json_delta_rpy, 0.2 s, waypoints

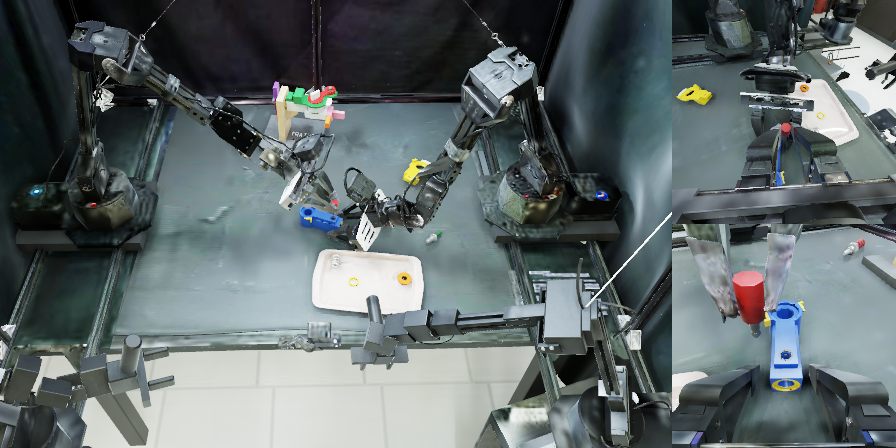R -36 -44 20, 33 80 -49, 92 -38 0, 46. L -48 -30 109, -29 -80 -52, -95 30 6, 12. Camera -883 -16 1017, 65 -2 -76, -2 -100 0

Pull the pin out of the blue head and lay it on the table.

{"right": {"position": {"x": -6.2, "y": -19.0, "z": 8.4}, "rotation": {"roll": -0.5, "pitch": 0.2, "yaw": 0.3}}, "left": {"position": {"x": -33.9, "y": 11.3, "z": 3.6}, "rotation": {"roll": 9.9, "pitch": 7.2, "yaw": 14.3}, "grip": 0.00}}
